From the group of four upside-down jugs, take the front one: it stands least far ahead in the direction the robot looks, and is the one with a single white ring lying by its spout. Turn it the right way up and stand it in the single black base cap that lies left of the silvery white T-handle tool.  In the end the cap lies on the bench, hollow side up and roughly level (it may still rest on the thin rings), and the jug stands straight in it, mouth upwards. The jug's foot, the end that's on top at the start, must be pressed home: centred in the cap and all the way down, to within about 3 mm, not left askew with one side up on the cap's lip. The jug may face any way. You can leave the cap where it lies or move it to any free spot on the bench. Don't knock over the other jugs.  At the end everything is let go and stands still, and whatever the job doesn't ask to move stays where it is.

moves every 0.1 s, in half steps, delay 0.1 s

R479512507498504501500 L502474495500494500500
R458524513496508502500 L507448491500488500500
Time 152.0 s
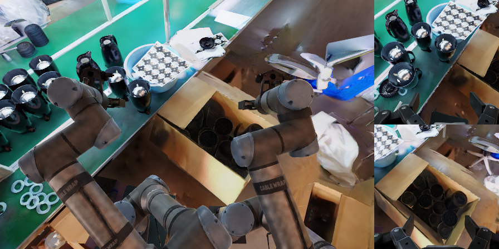C559 R568669368501587549600500499088 L426669367499586551600501501088

R414548528491518504500 L512398482500478500500
R377566537487524505500 L516358476499470498500
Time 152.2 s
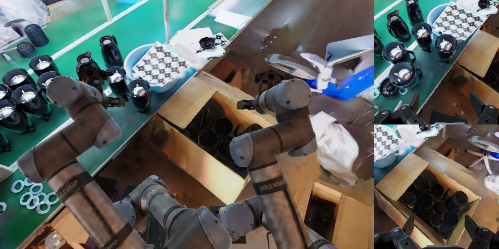C559 R565670368501588548600500498088 L426666366498586551600501503088

R345578544485530506500 L518336471499464498500
R322582547483532507500 L521324467499462498500
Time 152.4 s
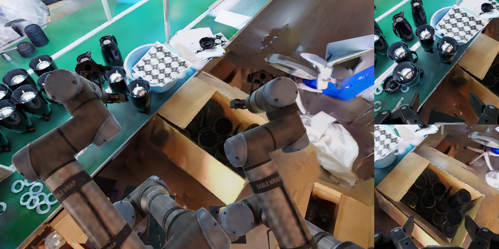C559 R559673370502589546600501493088 L427658365495586550600500508088

R309580546483534507500 L521326467499462498500
R302578545483534505500 L520332470499464498500
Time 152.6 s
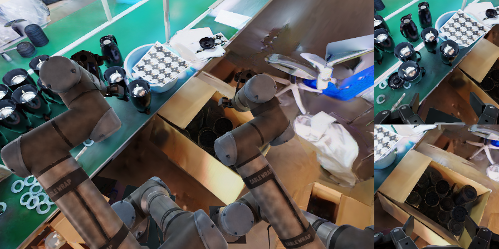C559 R549678373504591542599502486088 L428648363492586550599500516088

R298570542483534505500 L519344473499466498500
R295566539483534505500 L517354473499468498500
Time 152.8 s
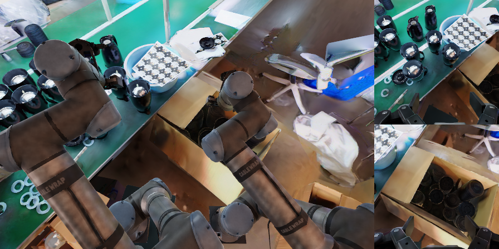C559 R537683376505592539598503479088 L430638361488587549597500524088

R292562536483534507495 L516368476500472500500
R290558532483534507495 L515380479500474500500
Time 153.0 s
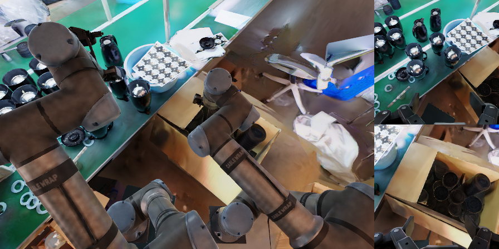C559 R525687379507594535596503472088 L431629360485587548595499530088

R287556529483534507488 L512398482500478500500
R286552528483536507488 L510410483500480500500
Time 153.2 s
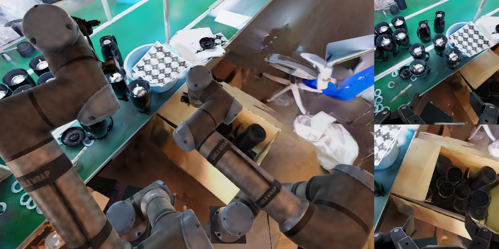C559 R512691381508595531594504465085 L432621358483587547593499536088

R284550524483536507486 L508432488500486500500
R285548521483536507487 L505450491500490500500
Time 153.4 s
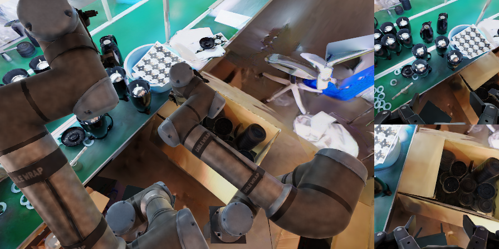C559 R499694383508596527591504458080 L432616357481587546592499540088

R284546518483534507486 L504468494500494500500
R283544516483534507487 L503482497
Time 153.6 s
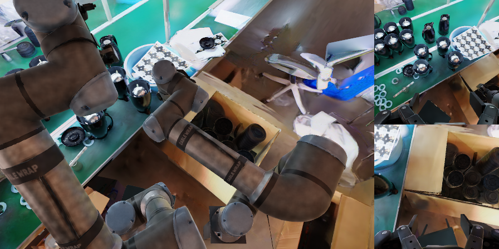C559 R487697384509597523587503452073 L433612357480587546591499542088

R281542512482534508485 L501490497
R281540510482536508486 L500496500
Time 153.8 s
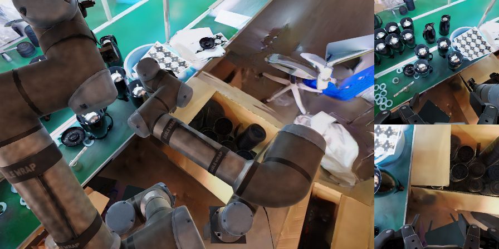C559 R474699385509598519584503445066 L433611356479587545591499543088

R281538506482536508485
R281538501482536508486
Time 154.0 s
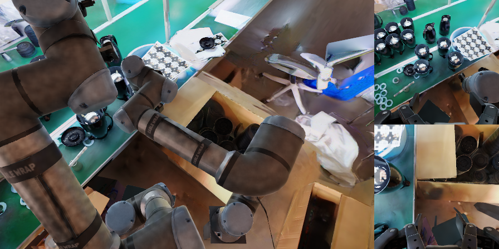C559 R460701386508599514579502439059 L433611356479587545590499543088

R282538497482538508485
R281540495482538508485
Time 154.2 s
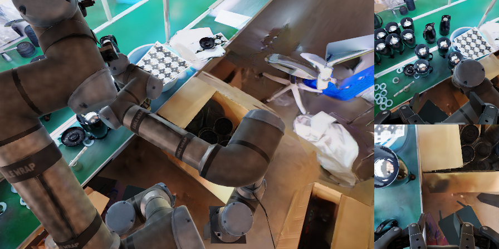C559 R447704386508599510575501433051 L433611356479587545590499543088

R282540488480540509486
R283542485480542509486
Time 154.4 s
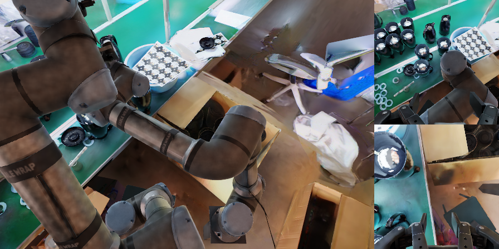C559 R434706386507600506569499428044 L433611356479587545590499543088

R284544476481536506494
R286548471484530504494
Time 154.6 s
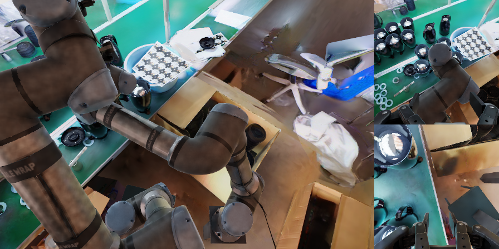C559 R421708385505600501563497422037 L433611357479587545590499543088

R308548468488520503500
R331546465494512502500
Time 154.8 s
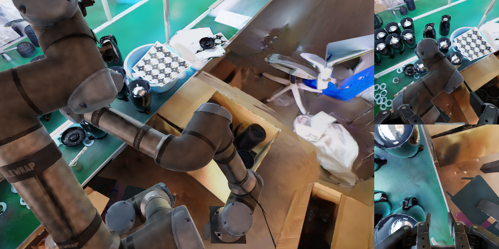C559 R405711383504600496556495417034 L433611357479587545590499543088

R369540468496506502500
R399532471
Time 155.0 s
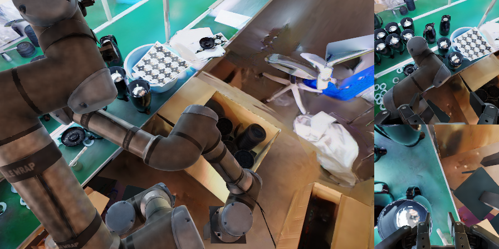C559 R395714381503600495554494416034 L433611357479587545590499543088

R435522480
R460514487
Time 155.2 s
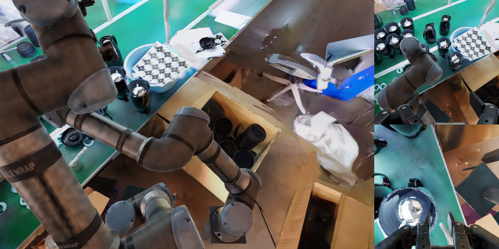C559 R391716380503600495554494416034 L433611357479587545590499543088

R479508491
R490504496
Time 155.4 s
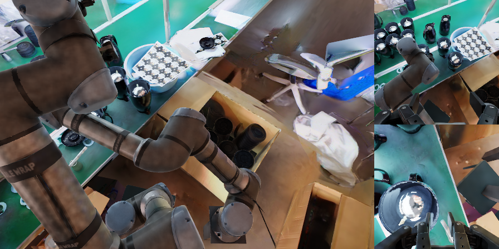C559 R388717379503600495554494416034 L433611357479587545590499543088

R495504498
hold
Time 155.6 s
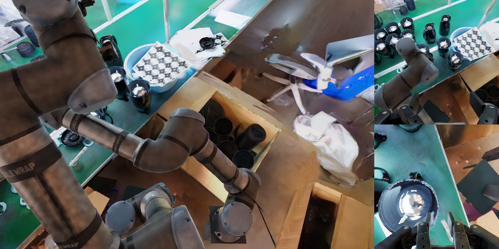C559 R387717379503600495554494416034 L433611357479587545590499543088

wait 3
R498518501
R501532502500498500500
R502554504
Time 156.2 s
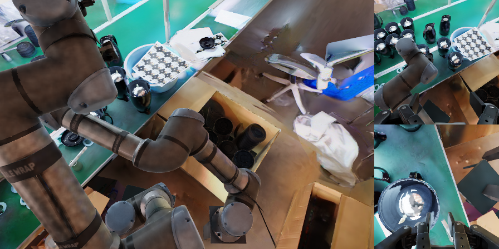C559 R387717379503600495554494416034 L433611357479587545590499543088

R503570503
R504574500
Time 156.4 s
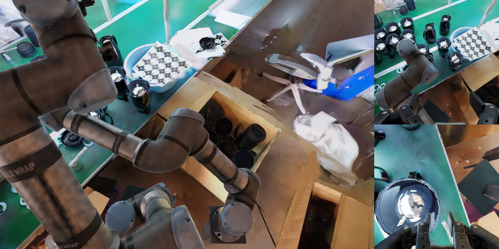C559 R387721379503600495554494416034 L433611357479587545590499543088

R504574500
R506560500
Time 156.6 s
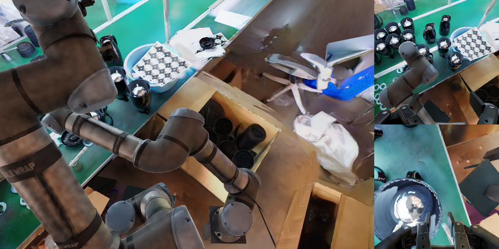C559 R387726379503600494555494417034 L433611357479587545590499543088

R504548500
R504530500500498500467
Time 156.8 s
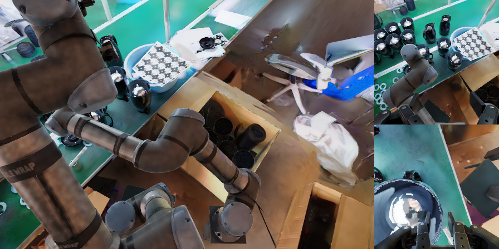C559 R387730379503600494555494417034 L433611357479587545590499543088

R504516500500498500467
R503506501500498500467
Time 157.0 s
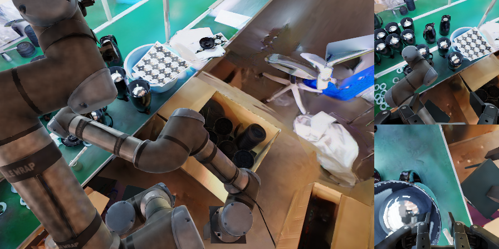C559 R387732379503600494555494417034 L433611357479587545590499543088

hold
R503500501500500500482
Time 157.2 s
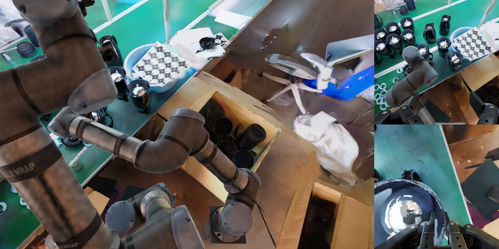C559 R387733379503600494555493417013 L433611356479587545590499543088

R503498501500500500494
R503498501500500500495
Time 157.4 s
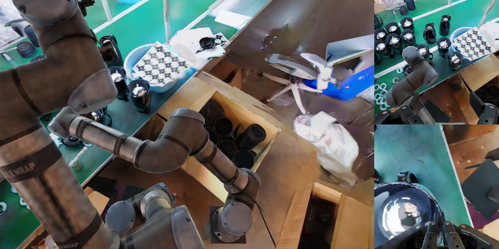C559 R387733379503600494555493417006 L433611356479587545590499543088

R503498501501500502495
hold
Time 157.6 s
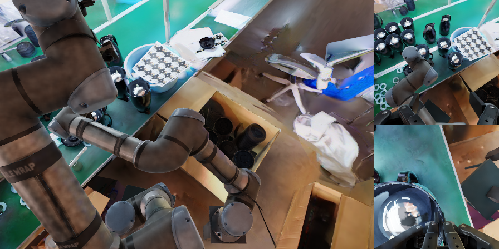C559 R388733379503600494555493417006 L433611356479587545590499543088

hold
R501496502
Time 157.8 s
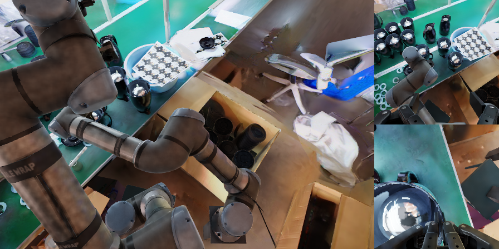C559 R388733379503600494555494417006 L433611356479587545590499543088

R501496502
R501496502
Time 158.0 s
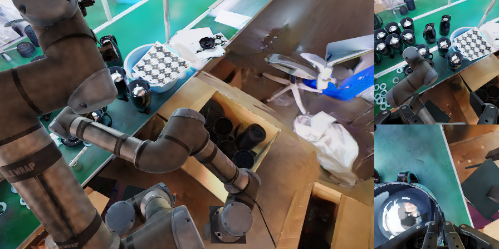C559 R388733379503600494555494417006 L433611356479587545590499543088

R501496502
R501496502
R501496502
R501496502
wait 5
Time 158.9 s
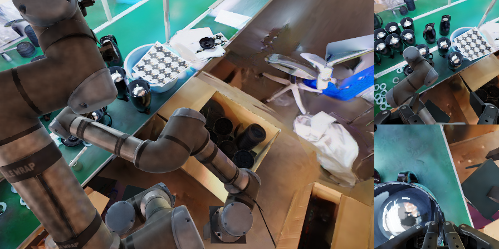C559 R388733379503600495555494417006 L433611356479587545590499543088

hold
R506488498
R510474498502498499495
R523458497506490504495
R536446498511482506495
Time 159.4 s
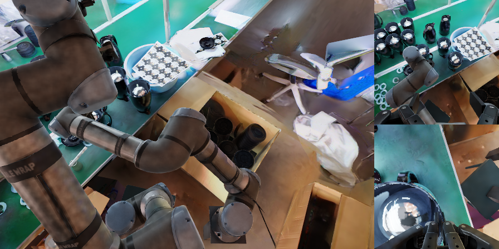C559 R388731379502600495556494417006 L433611356479587545590499543088

R551442498518472512495
R560442498523462518495
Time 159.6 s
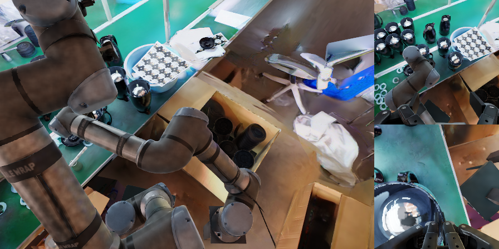C559 R390728379501600497558497419006 L433611356479587545590499543088

R571444498528454525495
R579448501533448532495
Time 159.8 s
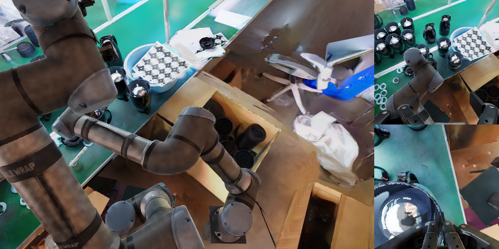C559 R393724379498600501564502423006 L433611356479587545590499543088

R581456503535446537495 L499504498494504496500
R585460505535444542495 L498508496489508494500
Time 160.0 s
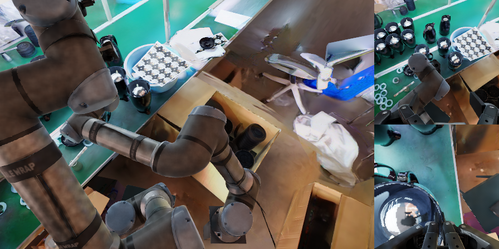C559 R398721379491599507571511431006 L433611356479587545590499543088

R586466507535446546495 L494524502479516485500
R586470507534448549495 L488536507471524478500
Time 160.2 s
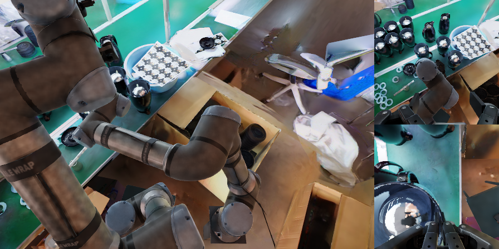C559 R403718380481597513577522441006 L433611356481588544591499541088

R584472508532450554495 L479558522464528465500
R582474509531452558495 L469574535460532456500
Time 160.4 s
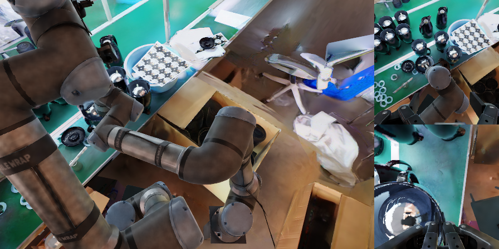C559 R408716380470594517580534452006 L432613357486591539593498537088

R580476510528456562495 L459588546459532448500
R578476510527458564495 L452598555458530442500
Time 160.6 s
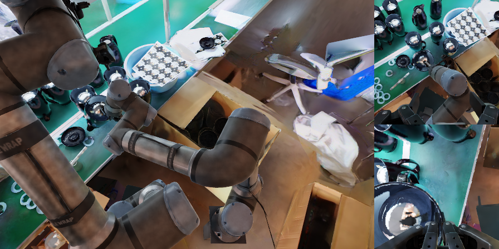C559 R412714381457588518580547462006 L431618358497595532595493532088

R575476512526462567495 L445604560460528437500
R572476511523466570495 L440608564463524433500
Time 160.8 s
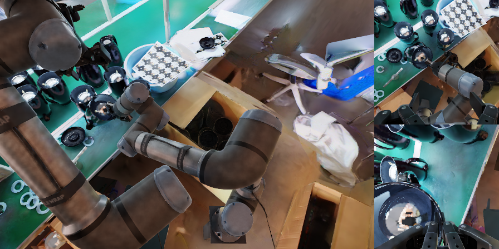C559 R417713382444581519576559472006 L428624362510597523595484526088

R569476510522470573495 L435612567466522430500
R567476511520474574495 L433614567469518426500
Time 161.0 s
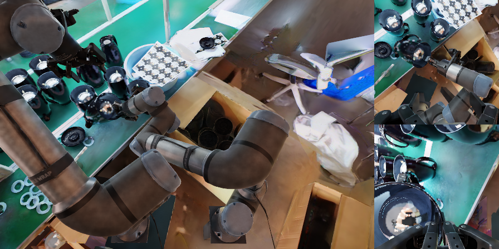C559 R421711383431571518568571480006 L425630366524596513594473523088

R563480510519480575495 L428614567471514426500
R559482510517484577495 L428616565473510425500
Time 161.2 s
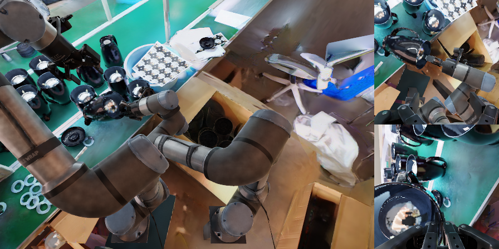C559 R424709384420558516557581487006 L421637370539592505590461522088

R553482508516488578495 L426618566474506422500
R551484507514490579495 L425620564475504421500
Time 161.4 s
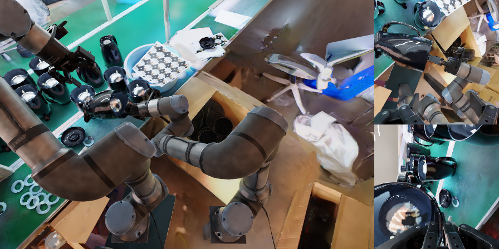C559 R428707385410540515539592493006 L415646375556583497581446523088

R544488505511492571495 L422622563475500421500
R538490502509494563495 L422624561477498421500
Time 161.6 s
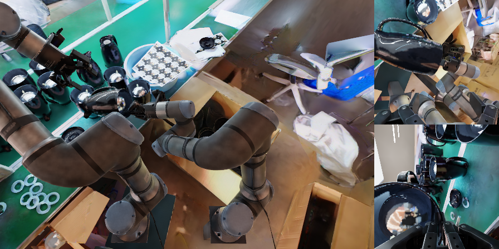C559 R430706386405528515528596495006 L412652377566575494574437524088

R529494501508496549495 L422626561478496422500
R522496500506498539495 L421630559478492422500
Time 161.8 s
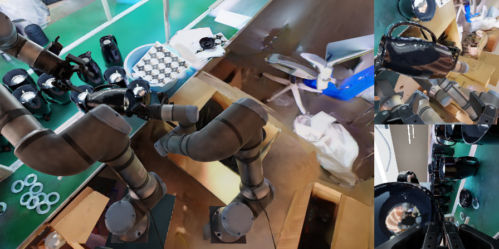C559 R433705386402514514514599498006 L408659381577563490562427528088

R513500499504498524495 L420634558478490422500
R508502499502500514495 L421638555478486422500
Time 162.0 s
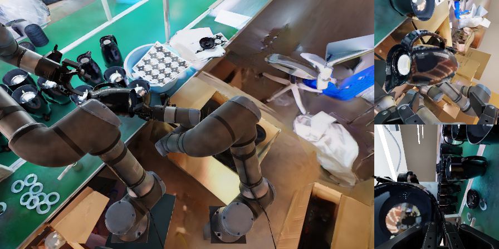C559 R434705386401505514505600499006 L403667385587549489550419532088

R504504498501500508495 L430628549481486430500
R502504499 L437616542482486438500
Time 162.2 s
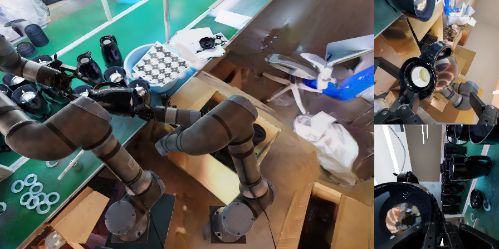C559 R434704386401501514501600500006 L398675388594534489535414537088

R502506499 L451594534486488452500
R500506500 L463574524488490462500
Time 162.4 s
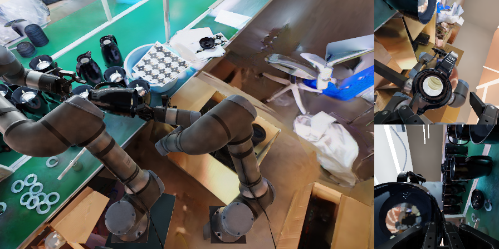C559 R435704386401500514500600500006 L394682391597520491522412541088

R500506500 L474550515492494475500
R500506500 L484532509496496484500
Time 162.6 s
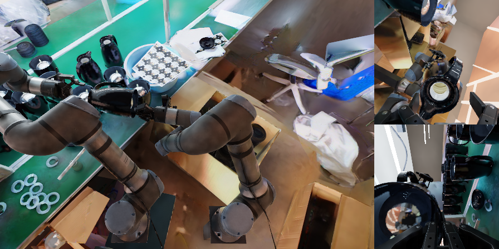C559 R435704386401500514500600500006 L392687393599512492514411544088

R500504500 L491518504499498492500
R500504500 L494510502
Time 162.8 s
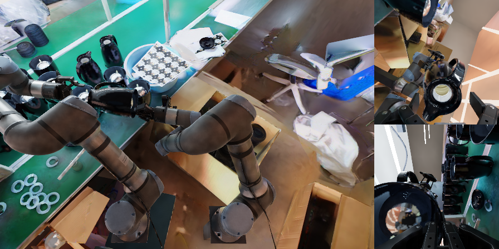C559 R435705386401500514500600500006 L391689393599508493510411545088

R500504500 L496506502
L498504501
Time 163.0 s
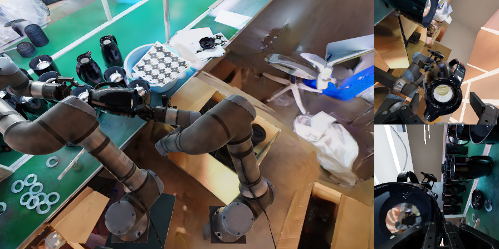C559 R435705386401500514500600500006 L391689393600507493509411545088

hold
hold
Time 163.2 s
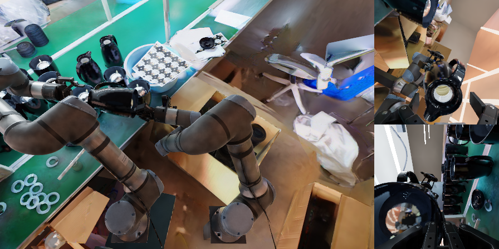C559 R435705386401500514500600500006 L391690393600507494509411545088

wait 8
L514498498504500498500
L531496496508500499500
L547496493511500500500
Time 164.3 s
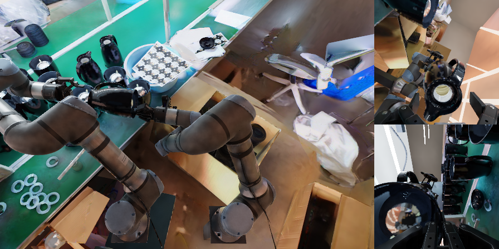C559 R435705386401500514500600500006 L391690393600506494508411545088

L564492492511502500500
L566494492509502501500
